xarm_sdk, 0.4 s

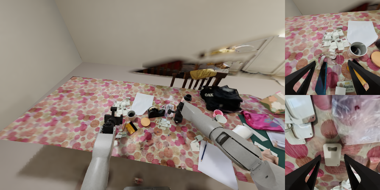R 654 -280 12, -1 0 -100, 93 -37 -1, 64. L 598 277 160, 79 5 -61, -2 -99 -12, 89. Base. Camera 156 61 882, 69 -1 -72, 0 -100 1
right.set_servo_cartesian([654.1, -280.2, 12.3, -179.3, 0.2, 68.3])
right.set_gripper_position(607)
left.set_servo_cartesian([598.3, 277.2, 159.9, -169.0, -51.6, -10.0])
left.set_gripper_position(843)
base.move(0.0, 0.0, 0.0)

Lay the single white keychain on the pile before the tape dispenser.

right.set_servo_cartesian([654.9, -278.5, 10.3, -179.9, 0.4, 68.3])
right.set_gripper_position(351)
base.move(0.0, 0.0, -0.1)
